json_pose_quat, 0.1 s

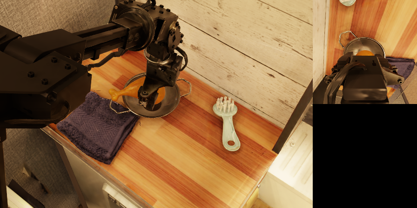R 334 63 44, 0 7 -100, -96 -29 -2, 42. Camera 35 -183 582, 43 35 -83, 62 -78 0
{"arm": {"position": [0.334, 0.063, 0.044], "rotation": [0.029, -0.802, 0.596, 0.023], "gripper": 0.042}}

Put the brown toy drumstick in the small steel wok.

{"arm": {"position": [0.334, 0.063, 0.038], "rotation": [0.028, -0.800, 0.599, 0.024], "gripper": 0.000}}
